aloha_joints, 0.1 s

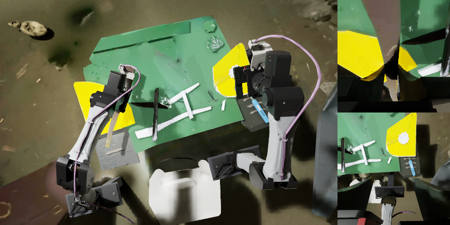R joints -12 85 110 -87 -6 -9, 270 -355 313, 47 1 -88, -3 -100 -3, 87. L joints -31 116 93 -54 -2 4, 352 106 78, 22 -10 -97, -57 -82 -4, 28. Camera 163 -63 1210, 9 -2 -100, -25 -97 -1
[-0.548, 2.019, 1.625, -0.936, -0.030, 0.068, 0.32, -0.213, 1.479, 1.913, -1.526, -0.111, -0.152, 1.00]

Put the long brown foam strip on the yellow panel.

[-0.381, 1.871, 1.462, -0.812, -0.116, -0.122, 0.27, -0.213, 1.479, 1.913, -1.526, -0.111, -0.152, 1.00]
